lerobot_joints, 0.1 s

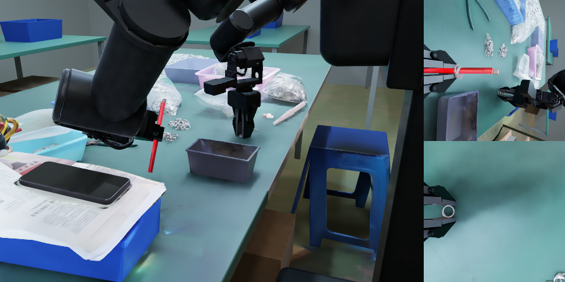R joints -51 -44 88 -110 -91 69 -40, 237 -155 13, 0 0 -100, 84 -54 0, 20. L joints -49 61 -93 -83 40 -24 -42, 348 162 99, -1 -87 -50, -100 1 0, 10. Camera -43 894 389, 32 -88 -35, -94 -34 0
{"right_j1.pos": -50.6, "right_j2.pos": -44.1, "right_j3.pos": 88.3, "right_j4.pos": -110.2, "right_j5.pos": -91.5, "right_j6.pos": 69.1, "right_j7.pos": -39.7, "right_grip.pos": 19, "left_j1.pos": -49.2, "left_j2.pos": 61.5, "left_j3.pos": -93.4, "left_j4.pos": -83.4, "left_j5.pos": 40.3, "left_j6.pos": -24.4, "left_j7.pos": -42.4, "left_grip.pos": 9}

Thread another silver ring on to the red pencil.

{"right_j1.pos": -52.4, "right_j2.pos": -44.8, "right_j3.pos": 86.3, "right_j4.pos": -112.8, "right_j5.pos": -98.2, "right_j6.pos": 71.0, "right_j7.pos": -44.6, "right_grip.pos": 9, "left_j1.pos": -49.2, "left_j2.pos": 61.5, "left_j3.pos": -93.4, "left_j4.pos": -83.4, "left_j5.pos": 40.3, "left_j6.pos": -24.4, "left_j7.pos": -42.4, "left_grip.pos": 0}
